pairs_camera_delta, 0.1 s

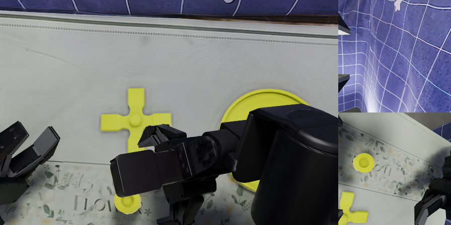R -28 107 695, -51 32 80, -25 -94 22, 107. L -189 32 661, 67 -71 -22, -43 -13 -89, 58. Camera 840, 0 -25 -97

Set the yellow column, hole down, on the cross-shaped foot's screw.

R: position x=-3 y=+7 z=-5 rotation rx=+0.1 ry=-0.8 rz=-0.7 grip=+1 | L: position x=+0 y=+0 z=+0 rotation rx=-0.1 ry=+0.0 rz=+0.0 grip=+1
